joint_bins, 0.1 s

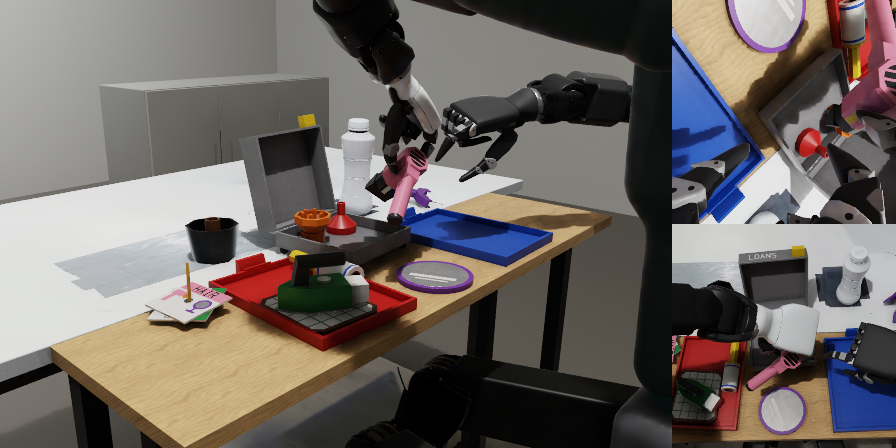R joints -41 -53 45 -20 -37 -13 13, 396 -91 136, 31 54 -78, 31 72 62, 54, tips 21 60 204, 18 131 202, 3 69 135, -20 76 137, -43 84 138. L joints -104 35 -109 -3 20 -16 -2, 415 5 151, 10 3 -99, -3 -100 -3, 41, tips 6 82 186, 9 144 182, 20 97 133, 42 104 129, 65 111 125. Camera -164 746 349, 67 -68 -29, -72 -70 0

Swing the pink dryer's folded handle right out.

123 129 130 136 141 127 128 161 128 128 128 128 128 128 128 128 128 128 128 128 128 128 128 125 131 129 115 129 133 126 0 128 128 128 128 128 128 128 128 128 128 128 128 128 128 128
